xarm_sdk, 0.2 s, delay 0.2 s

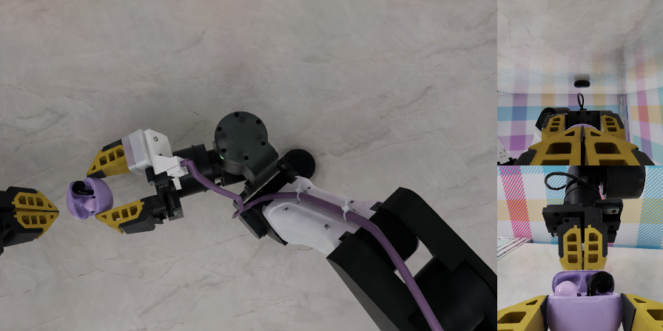R 356 155 119, -19 98 4, 98 19 0, 49. L 345 222 101, 14 -80 -58, 99 16 1, 0. Camera 180 -3 780, 28 -3 -96, -10 -100 0
right.set_servo_cartesian([356.3, 154.8, 119.3, -5.6, -87.8, -73.6])
right.set_gripper_position(446)
left.set_servo_cartesian([344.8, 222.3, 100.8, 178.9, 54.2, 98.3])
left.set_gripper_position(0)

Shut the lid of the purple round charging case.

right.set_servo_cartesian([356.2, 154.8, 117.3, -11.0, -87.9, -68.2])
right.set_gripper_position(68)
left.set_servo_cartesian([345.9, 221.1, 105.9, 179.6, 57.2, 99.9])
